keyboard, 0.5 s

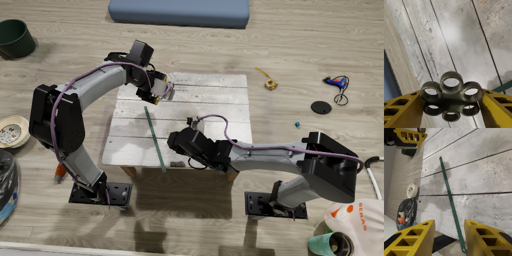R -48 721 323, -54 62 57, 77 64 3, 34. L -117 708 519, 38 88 28, -36 42 -84, 61. Camera 1137, 1 89 45, 100 -1 0

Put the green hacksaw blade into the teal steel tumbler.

R> a60 f31 s41 i10 q11 l24 x2 L> a36 f10 w6 k9 e9 j15 x10
